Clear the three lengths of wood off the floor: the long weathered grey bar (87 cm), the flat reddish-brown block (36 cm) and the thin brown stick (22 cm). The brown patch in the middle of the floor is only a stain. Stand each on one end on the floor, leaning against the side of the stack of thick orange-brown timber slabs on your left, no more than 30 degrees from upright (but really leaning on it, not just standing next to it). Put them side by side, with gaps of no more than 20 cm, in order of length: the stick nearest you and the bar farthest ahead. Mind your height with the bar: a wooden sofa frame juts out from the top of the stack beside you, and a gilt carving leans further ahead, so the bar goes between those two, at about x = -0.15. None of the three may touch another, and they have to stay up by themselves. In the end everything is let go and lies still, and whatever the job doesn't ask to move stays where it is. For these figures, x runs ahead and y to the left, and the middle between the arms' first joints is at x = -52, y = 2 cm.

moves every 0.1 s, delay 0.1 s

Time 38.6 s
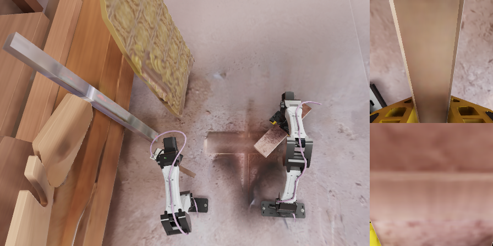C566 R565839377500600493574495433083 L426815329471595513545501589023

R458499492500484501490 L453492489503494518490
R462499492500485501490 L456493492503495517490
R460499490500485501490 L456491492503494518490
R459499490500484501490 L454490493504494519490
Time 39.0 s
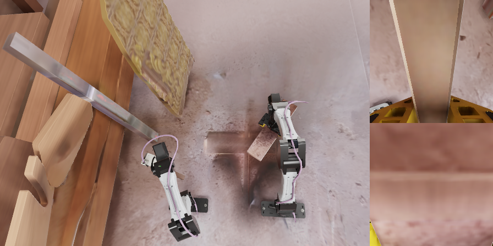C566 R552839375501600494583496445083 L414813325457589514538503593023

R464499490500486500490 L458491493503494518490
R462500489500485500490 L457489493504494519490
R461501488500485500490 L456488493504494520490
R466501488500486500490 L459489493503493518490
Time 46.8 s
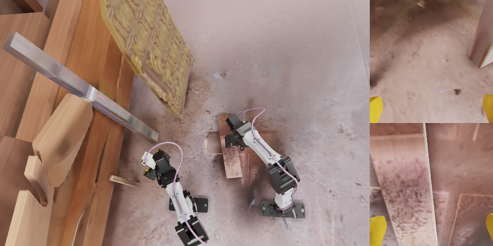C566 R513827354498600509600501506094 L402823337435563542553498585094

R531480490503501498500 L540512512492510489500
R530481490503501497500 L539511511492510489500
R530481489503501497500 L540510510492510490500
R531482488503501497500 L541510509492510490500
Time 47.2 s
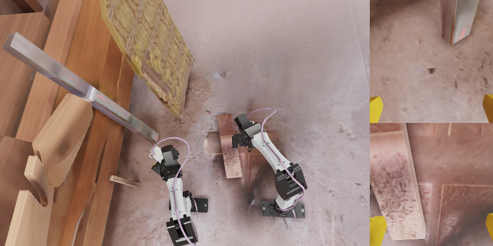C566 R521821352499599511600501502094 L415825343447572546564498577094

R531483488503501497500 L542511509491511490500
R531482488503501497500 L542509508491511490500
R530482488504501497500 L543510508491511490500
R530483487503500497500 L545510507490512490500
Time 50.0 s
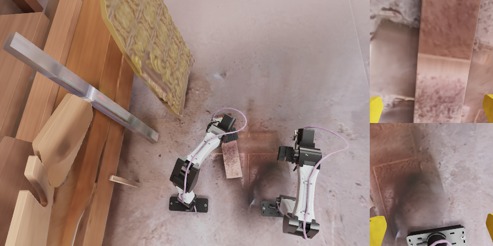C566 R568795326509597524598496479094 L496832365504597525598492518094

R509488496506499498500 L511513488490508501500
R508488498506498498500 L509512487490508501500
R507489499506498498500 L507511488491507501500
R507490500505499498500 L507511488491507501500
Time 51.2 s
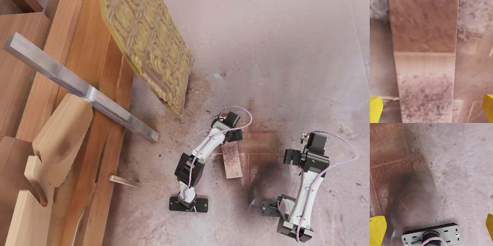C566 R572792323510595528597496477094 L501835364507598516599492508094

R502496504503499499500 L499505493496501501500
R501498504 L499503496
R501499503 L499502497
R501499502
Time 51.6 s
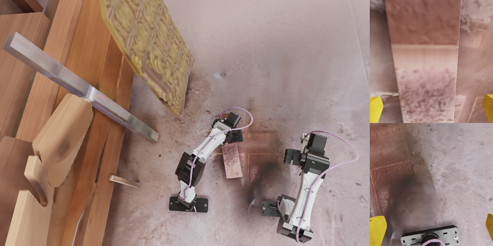C566 R573791323511595530597496478094 L501836362506599513599493508094

hold
hold
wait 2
L500512501497501502500
L500523501494501505500
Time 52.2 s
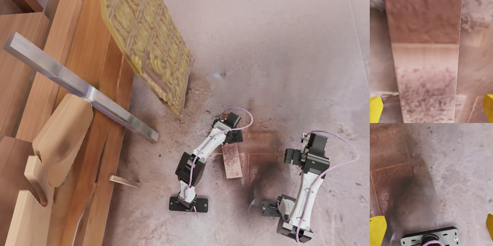C566 R573790324511594531597496478094 L501836362506599512599493507094

L500531501492501506500
L500530502493501506500
L500522502495501504500
L501516503497500503500
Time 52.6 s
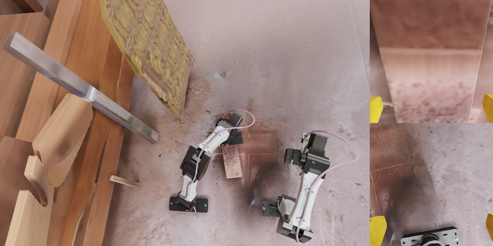C566 R573790324511594531597496478094 L501848361499600502600501507094

L501513503497500502500
L501513503497500502500
L501509503
L500506502
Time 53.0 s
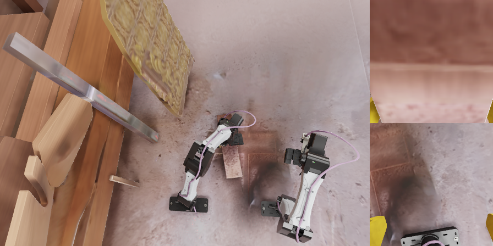C566 R573791324511595531597496478094 L501852361496600499600504507094

L500501502
L501499503
L501499503
L501498503
L501498503501500500460
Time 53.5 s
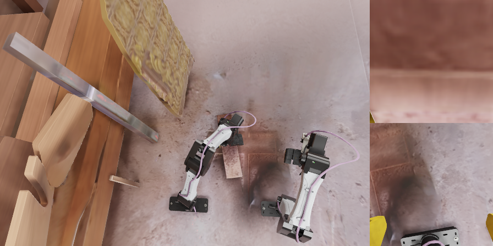C566 R573791324511595531597496478094 L501853361496600498600504507094

L501498503501500500460
L500498503500500500460
L500498503501500500460
L500498503501500500460
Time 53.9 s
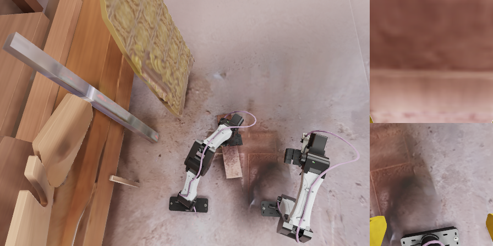C566 R573791324511595531597496478094 L501853361496600498600504507082

L500491503
L500484503
L500469502
L500455502
L500458502
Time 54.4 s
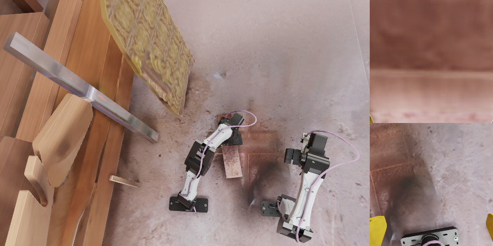C566 R573791324511595531597496478094 L501850362495600496600506506082

L499467501
L498475499
L498478499
L499478501503500498490
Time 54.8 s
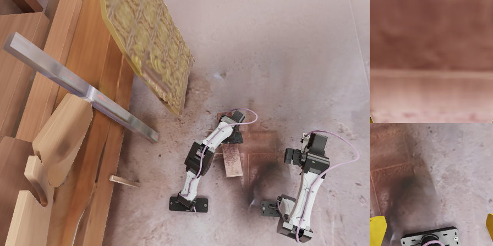C566 R573791324511595531597496478094 L501848362494600495600507506082

L500478502504500498490
L501478503504500497490
L502481504504500497490
L502488504503500498490
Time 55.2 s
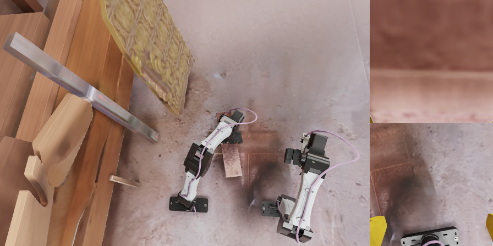C566 R573791324511595531597496478094 L501843362495600497600505506082

L501497502
L500504499
L499505499
L499505499
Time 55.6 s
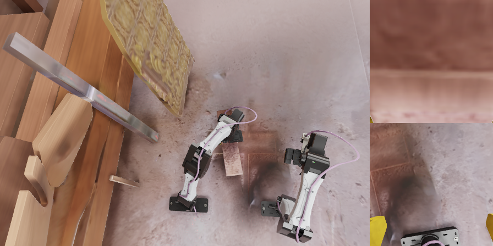C566 R573791324511595531597496478094 L502841362496600499600504506082

L499505500
L499505499
L500505499
L500504499
L499504500
L499504500
L483490494504494501490
L468475489509488502490
L454459484514483503490
L448443489519480503490
L445442495522479504490
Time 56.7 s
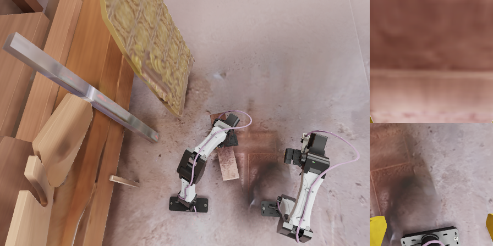C566 R573791324511595531597496478094 L491834356494600506599505516082

L442451495520478506490
L444465495516480507490
L447473496513481508490
L452476499513483508490
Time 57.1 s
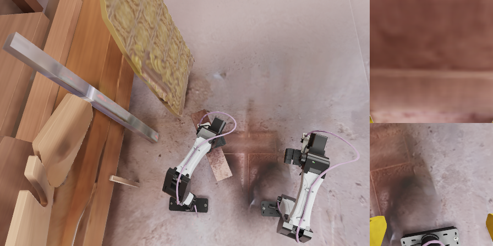C566 R573791324511595531597496478094 L474821353488597520594505535082

L454476502514484508490
L453476503515485508490
L452476504514485509490
L450477504514485510490
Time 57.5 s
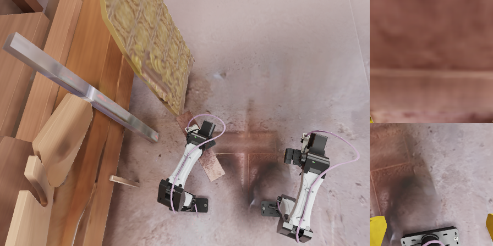C566 R573791324511595531597496478094 L462816352480594527588505548082

L450477505514485511490
L452478505514485511490
L451477505515485512490
L450476506515485513490
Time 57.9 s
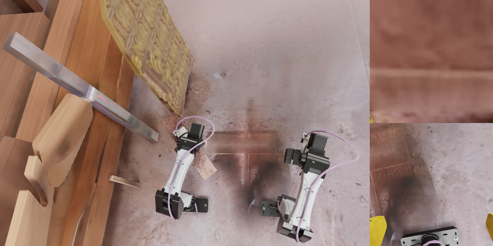C566 R573791324511595531597496478094 L448811351470590531579506560082

L452477506515486513490
L451476507515486514490
L451475508516486515490
L455475509515487515490
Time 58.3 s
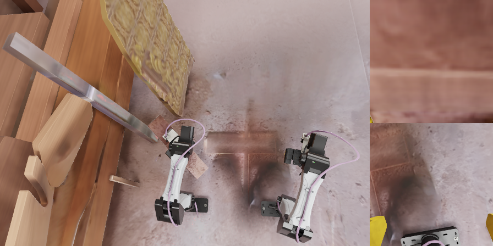C566 R573791324511595531597496478094 L435808349459585532570507571082

L453473508516486516490
L451471507516485517490
L455473507515486516490
L453471505515485518490
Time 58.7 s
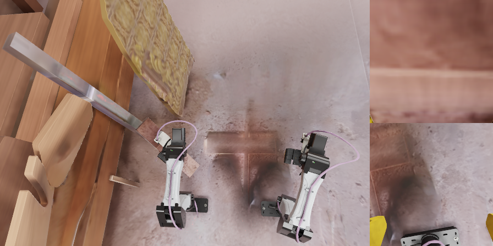C566 R573791324511595531597496478094 L423805347447579532560508579082

L451470504516484519490
L456471504515485518490
L453468503515484520490
L450466503515483522490
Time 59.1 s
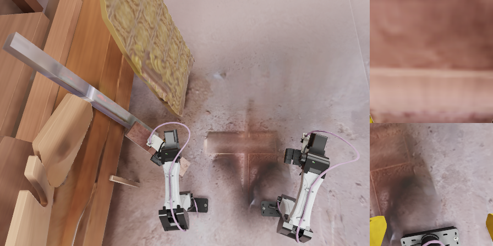C566 R573791324511595531597496478094 L413803346437572529550510586082

L456468503514484520490
L453466501514483521490
L451465501515482523490
L456467502514484521490
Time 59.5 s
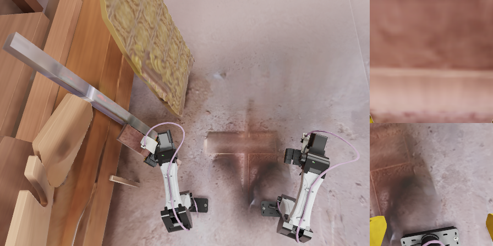C566 R573791324511595531597496478094 L402802344426563523538511592082

L457468501513483522490
L459467503513484521490
L459469503513484521490
L465471503511486519490
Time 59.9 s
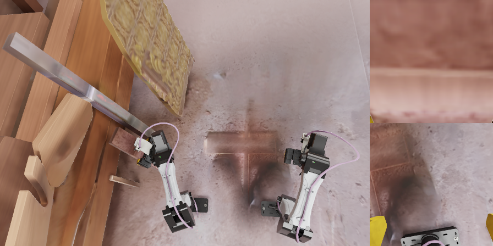C566 R573791324511595531597496478094 L392800343417554516527512596082

L470473504511487518490
L473474505511487517490
L474475504511487517490
L475475503510487516490
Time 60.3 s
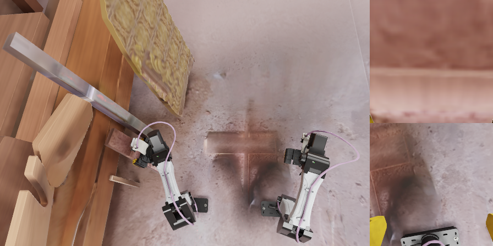C566 R573791324511595531597496478094 L388801343414549513521513597082

L477475502510488516490
L477474502511488516490
L478475501511488516490
L480475501510488515490
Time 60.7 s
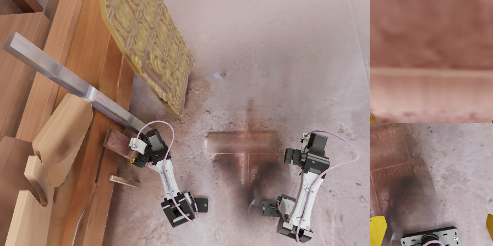C566 R573791324511595531597496478094 L384801343410544508516513598082

L483474501510489513490
L486474500510491512490
L487473500510491511490
L488473500510492511490
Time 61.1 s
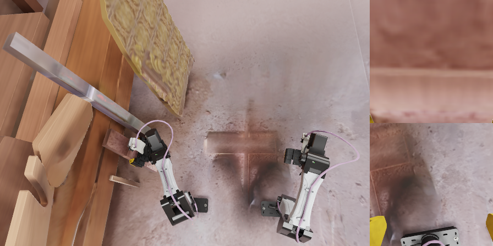C566 R573791324511595531597496478094 L382802344409542507513514598082

L488474500510492511490
L489475500510493510490
L491478501509494509490
L494482502507496507490
